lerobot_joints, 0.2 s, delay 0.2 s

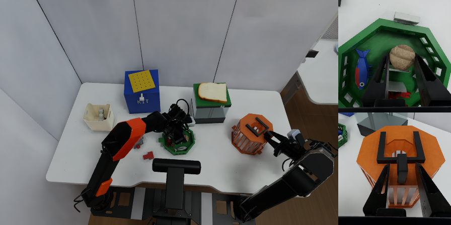R joints -51 98 -55 43 75 -86, 273 -407 150, 76 60 -26, 62 -78 0, 35. L joints -47 124 -92 29 -19 19, 290 -48 36, 6 -53 -84, -94 -32 14, 33. Camera -150 5 933, 55 3 -84, 6 -100 0
{"right_j1.pos": -51.4, "right_j2.pos": 98.1, "right_j3.pos": -55.4, "right_j4.pos": 43.4, "right_j5.pos": 75.1, "right_j6.pos": -86.4, "right_grip.pos": 37, "left_j1.pos": -46.9, "left_j2.pos": 124.3, "left_j3.pos": -92.1, "left_j4.pos": 28.6, "left_j5.pos": -18.6, "left_j6.pos": 18.6, "left_grip.pos": 35}

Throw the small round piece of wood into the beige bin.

{"right_j1.pos": -51.4, "right_j2.pos": 98.1, "right_j3.pos": -55.4, "right_j4.pos": 43.4, "right_j5.pos": 75.1, "right_j6.pos": -86.4, "right_grip.pos": 38, "left_j1.pos": -40.0, "left_j2.pos": 115.4, "left_j3.pos": -87.4, "left_j4.pos": 29.9, "left_j5.pos": -21.8, "left_j6.pos": 22.7, "left_grip.pos": 0}
